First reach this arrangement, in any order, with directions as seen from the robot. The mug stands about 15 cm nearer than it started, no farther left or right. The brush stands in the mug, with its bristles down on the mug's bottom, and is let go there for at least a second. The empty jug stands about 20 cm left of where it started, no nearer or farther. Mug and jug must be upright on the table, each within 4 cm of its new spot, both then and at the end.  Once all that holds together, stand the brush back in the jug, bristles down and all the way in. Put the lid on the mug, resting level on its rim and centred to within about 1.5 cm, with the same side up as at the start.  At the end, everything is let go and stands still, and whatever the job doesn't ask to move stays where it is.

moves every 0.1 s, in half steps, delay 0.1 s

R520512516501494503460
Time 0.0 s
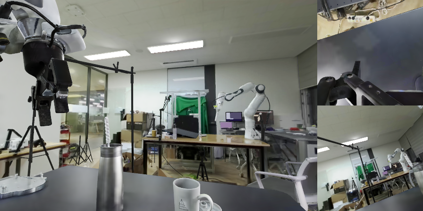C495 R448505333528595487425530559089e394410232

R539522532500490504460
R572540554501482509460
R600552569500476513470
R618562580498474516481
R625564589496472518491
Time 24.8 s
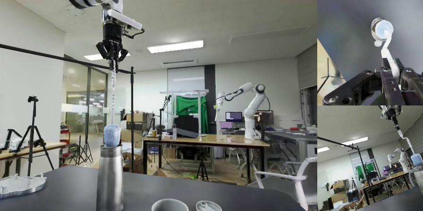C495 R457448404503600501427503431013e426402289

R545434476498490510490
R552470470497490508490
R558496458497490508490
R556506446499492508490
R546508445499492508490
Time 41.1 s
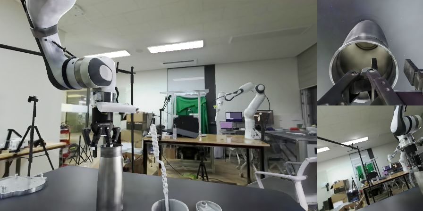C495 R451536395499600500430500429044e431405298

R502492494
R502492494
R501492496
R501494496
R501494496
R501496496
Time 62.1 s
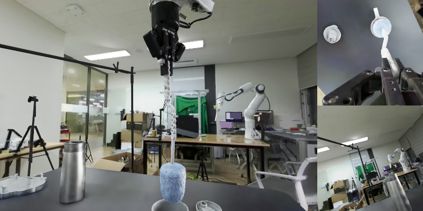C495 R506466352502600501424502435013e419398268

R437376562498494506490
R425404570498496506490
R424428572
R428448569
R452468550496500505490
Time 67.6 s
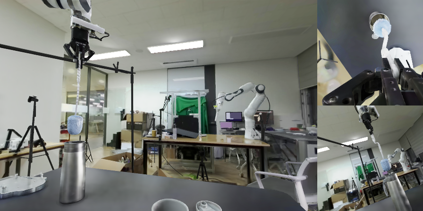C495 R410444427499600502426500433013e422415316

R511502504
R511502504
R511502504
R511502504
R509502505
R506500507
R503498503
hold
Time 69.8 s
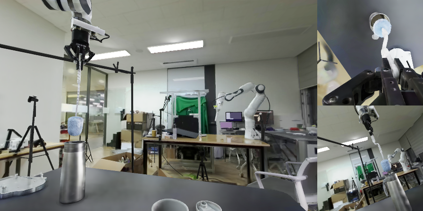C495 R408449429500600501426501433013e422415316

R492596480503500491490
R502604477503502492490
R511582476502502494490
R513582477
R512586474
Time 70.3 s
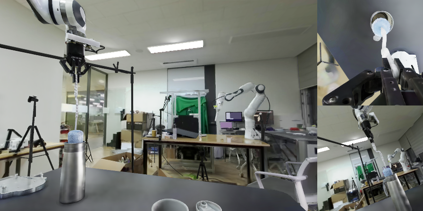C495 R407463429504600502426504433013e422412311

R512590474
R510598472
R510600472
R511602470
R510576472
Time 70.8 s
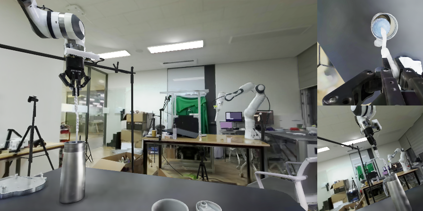C495 R407480428505600502427505432013e423410309

R510576472
R512578474
R512584474
R513566475
R513562481
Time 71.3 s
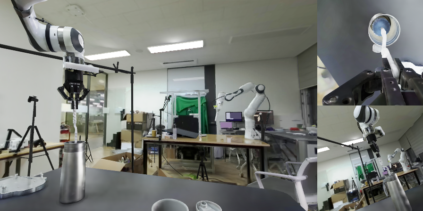C495 R407494426504600501427504432013e423410308

R514554486503504499490
R512554490
R511552493501504498490
R512544496
R513538499
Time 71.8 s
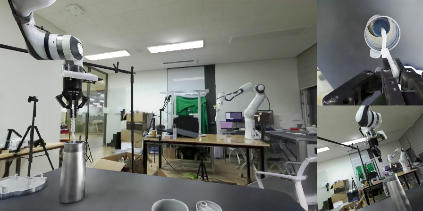C495 R407502425504600500426503432013e424410309

R513534500
R511530500501504496490
R511530500
R508530501
R508530503
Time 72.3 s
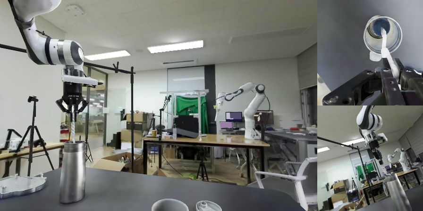C495 R407506425504600499426503433013e424412311

R510526502
R512520502
R513514500
R513510499
R513508499
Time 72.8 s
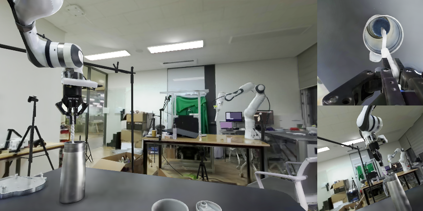C495 R406508426504600499426503433013e425412312

R513508499
R513508499
R513508499
R510508497
R507506494
R505502493
R503502492
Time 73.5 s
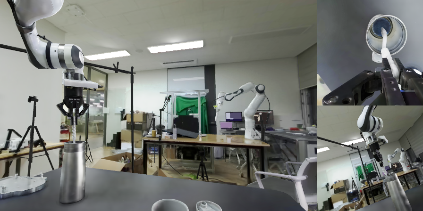C495 R407509427505600500425504434013e424412312

R503502492
R503502491
R503502491
R505502491
R505502491
R505502491
R503502491
R503502491499500497524
R503502492499500497525
R503502492499500497524
R502500494498500499513
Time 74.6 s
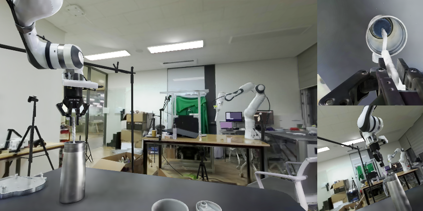C495 R408510426506600500425504434034e424412312

R502498494
R501496496
R501496496
R501496496
R500496496
R500496496
R500496496
R500496496
R500496496
R498468495
R498442495
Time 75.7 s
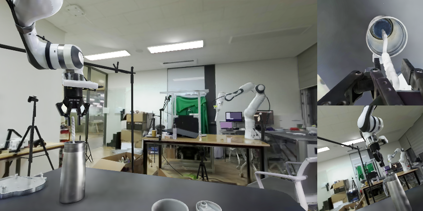C495 R408509426506600500425505434037e424411311

R503402492
R507372494
R542412484499502504500
R575466475499504508500
R606528467497504509500
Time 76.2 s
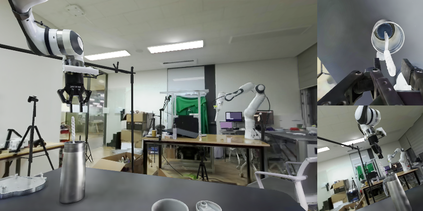C495 R413493425509600502424508436037e424409307

R623570460497504509500
R625586463498504510500
R616588462501504509500
R613582461501504509500
R610578462503504510500
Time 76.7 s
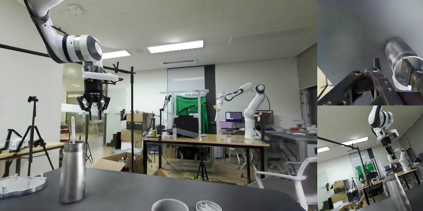C495 R438507418508600499420505441037e429408304

R610574462503504510500
R611576464503504510500
R611578466504504508500
R610580473504504508500
R610584474503504510500
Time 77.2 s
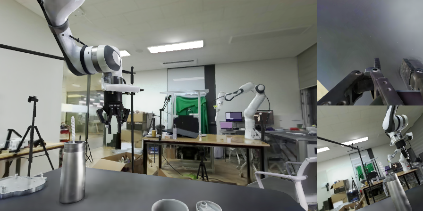C495 R462520410507600498416505446037e435409304

R613586478503504510500
R615588478505504510500
R616588481505504508500
R616588481505504508500
R616588481504504508500
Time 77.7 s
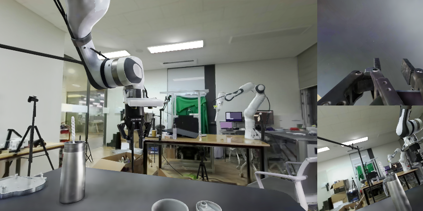C495 R485535403505600498413503451037e444413306

R617586483504504508500
R621586489504504508500
R626586493504504506500
R628588494504504506500
R630590495504504506500
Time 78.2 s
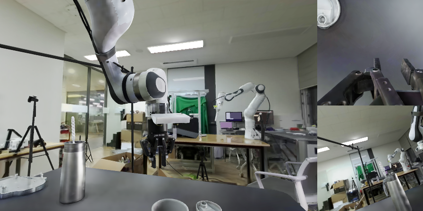C495 R507549396503600498410502456037e455420310

R632590495504504506500
R629590497506504507500
R629590498506504507500
R607578503506502507500
R588566509507502505500
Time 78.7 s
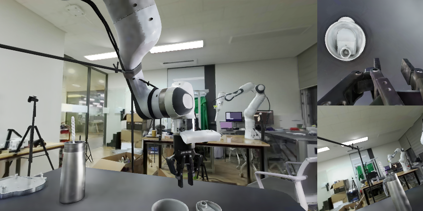C495 R529562389502600498408500460037e466431312

R555546518505500504500
R530528522505498504500
R514516525505496504500
R508510520505496504500
R504510518505496504500
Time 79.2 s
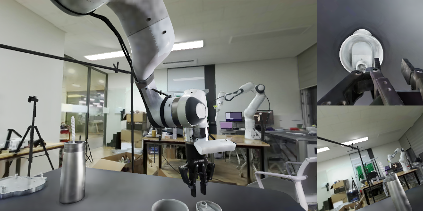C495 R536567390502600499408501462037e471437314

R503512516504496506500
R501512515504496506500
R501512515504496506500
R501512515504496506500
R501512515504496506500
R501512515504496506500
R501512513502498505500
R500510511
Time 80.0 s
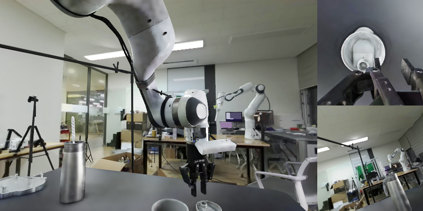C495 R536567391501600500408501460037e471438314

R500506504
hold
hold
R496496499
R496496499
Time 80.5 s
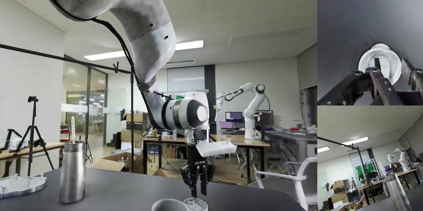C495 R537568392501600500408500460037e472440315

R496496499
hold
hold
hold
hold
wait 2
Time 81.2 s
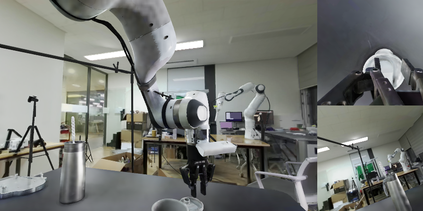C495 R536568392500600500408500460037e472440315

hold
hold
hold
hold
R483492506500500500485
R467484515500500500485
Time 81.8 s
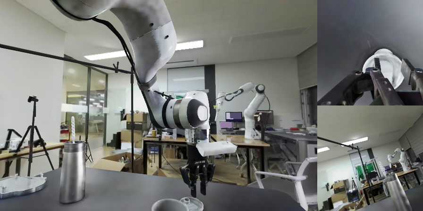C495 R536568392499600500408499460033e472439315

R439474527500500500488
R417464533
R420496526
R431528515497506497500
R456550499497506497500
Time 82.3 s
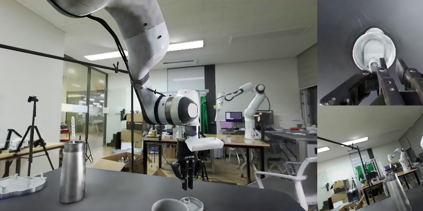C495 R525566399498600501409498458022e469438316

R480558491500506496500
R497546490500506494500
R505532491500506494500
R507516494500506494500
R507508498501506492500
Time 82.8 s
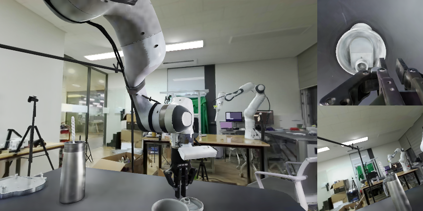C495 R521573398496600500409496458022e469440318

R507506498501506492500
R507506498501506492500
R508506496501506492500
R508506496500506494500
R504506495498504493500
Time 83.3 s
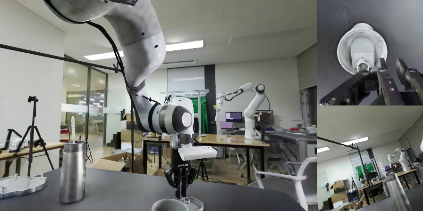C495 R522573399497600501409497459022e469440318

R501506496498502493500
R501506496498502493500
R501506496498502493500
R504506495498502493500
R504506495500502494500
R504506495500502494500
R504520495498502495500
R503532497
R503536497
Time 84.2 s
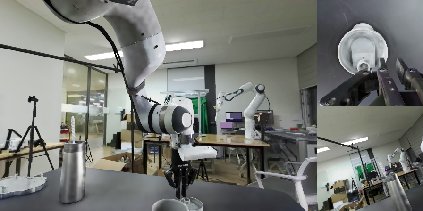C495 R522574398497600500409497459022e469441318

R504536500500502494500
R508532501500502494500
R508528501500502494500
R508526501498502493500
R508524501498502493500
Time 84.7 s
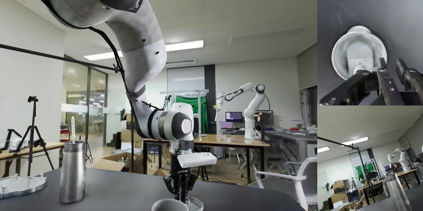C495 R521579398496600501409497460022e470443319

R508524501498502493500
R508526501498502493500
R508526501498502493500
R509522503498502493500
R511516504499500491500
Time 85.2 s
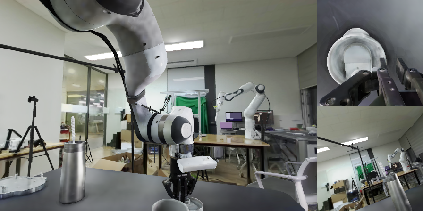C495 R521582397496600501408497460022e471444319

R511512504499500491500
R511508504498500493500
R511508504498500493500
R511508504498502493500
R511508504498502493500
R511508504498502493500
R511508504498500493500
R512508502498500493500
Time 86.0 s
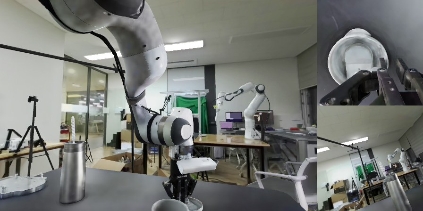C495 R521582397497600501408497460022e471445320

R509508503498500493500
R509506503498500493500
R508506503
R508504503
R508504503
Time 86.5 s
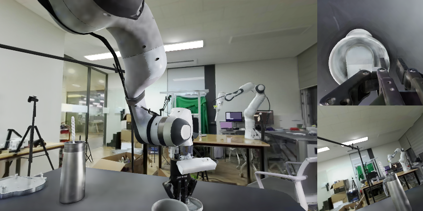C495 R521582398498600500408498460022e470445320

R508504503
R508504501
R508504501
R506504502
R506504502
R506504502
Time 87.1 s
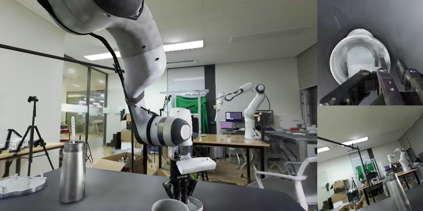C495 R521583398499600500408499460022e470445320

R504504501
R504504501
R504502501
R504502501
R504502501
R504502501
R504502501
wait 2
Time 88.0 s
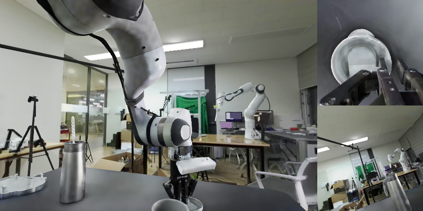C495 R522583398500600500408500460022e470445321

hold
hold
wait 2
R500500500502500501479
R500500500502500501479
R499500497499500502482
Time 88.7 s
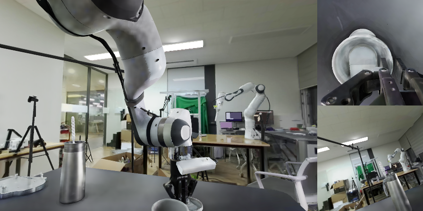C495 R522583398500600500408500460009e470445321

R499500497499500502491
R497500497499500502491
R497500497499500502491
R497500497
R497500497
R497500497
R497500497
R498472495501500498491
R498446495503500492491
R491406478503500491492
R481374459503500491492
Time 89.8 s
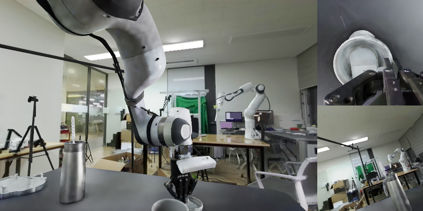C495 R523580399502600501408502460008e469442319

R467354433503500492492
R457346409
R460384417
R453388408
R446390403
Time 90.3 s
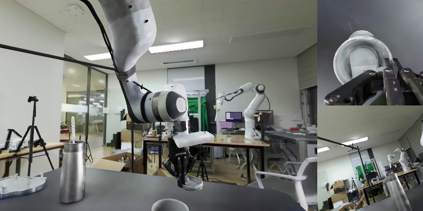C495 R521556390507600503408507460008e460424309

R438386390
R432380377
R439408399
R439430399
R437452400500496504492
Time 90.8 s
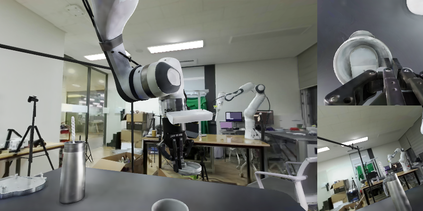C495 R515541375508600502408508462008e450411297

R436464395500496506492
R448472417502496505492
R450478416
R447484412504496501492
R444490403504496501492
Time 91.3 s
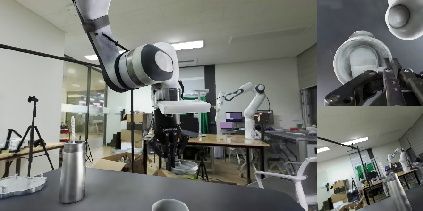C495 R509538363506600500408505462008e443405289

R454490423504496501492
R459498427506496500492
R464504436506496500492
R465510438506496500492
R468510441
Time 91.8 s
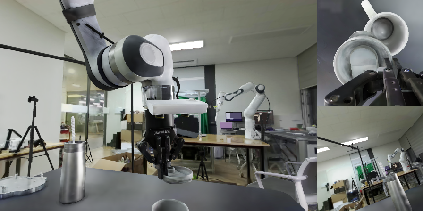C495 R504540351505600500408505461008e437402284

R475506452
R480504461
R485504467
R485506471
R487506472
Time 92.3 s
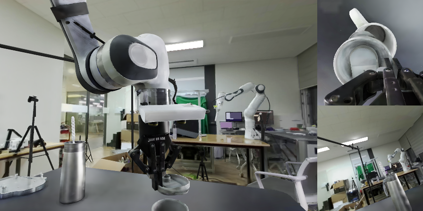C495 R501543346505600501408505461008e436402283

R488506474
R490506475
R491504478
R492500480
R493498485
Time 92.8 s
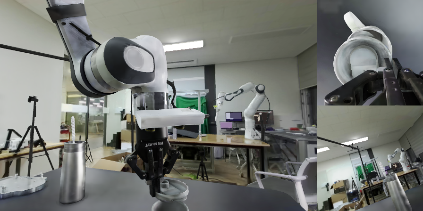C495 R500545344505600501408505461008e436402282

R494496487
R496494488
R496494488
R496494488
R496494488
R496494488
R496494488
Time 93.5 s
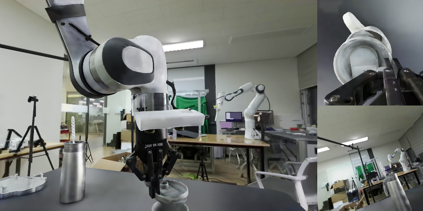C495 R500545343505600502408505461008e436401282

R497494490
R496494494
R496496499
hold
R499500504
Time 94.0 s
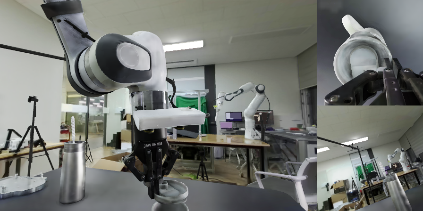C495 R499545342505600503408506460008e434401281

R499500504
R499500504
R499500504
R499500504
R499500504
R499500504
R499500504
R500512506501500498492
R501520509502500494492
R502522507
R499526504
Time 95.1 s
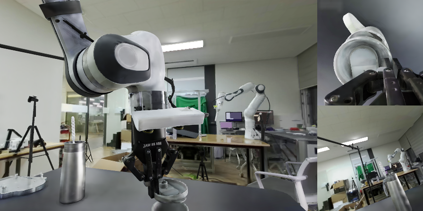C495 R499545343507600505409508460008e435401281

R500528500
R502528501
R502530501
R502530501
R503530499
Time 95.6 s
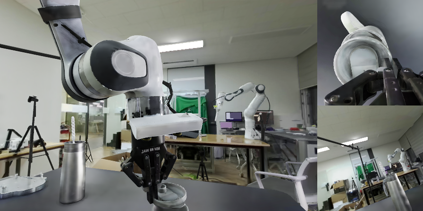C495 R499548343507600505409508459008e436402282

R503524499
R504520500
R504514500
R507512498
R507510498
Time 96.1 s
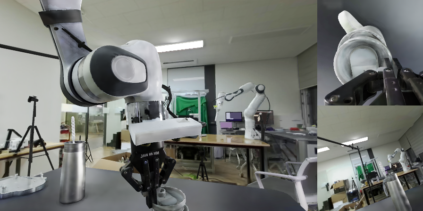C495 R498550343507600505409508459008e438402283

R507510498
R507510498
R507510498
R507510498
R507510498
R504508500
R504506501
R503502503
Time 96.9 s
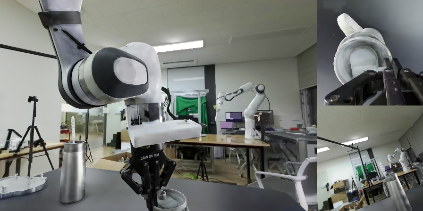C495 R498551342508600504409508460008e439402284

R505500504
R505498504
R505498504
R504496506
R504496506
R502498505
R503498503
R503498503
R503498503
R502498505
R504496508
R504496506
R502498505
R500498504
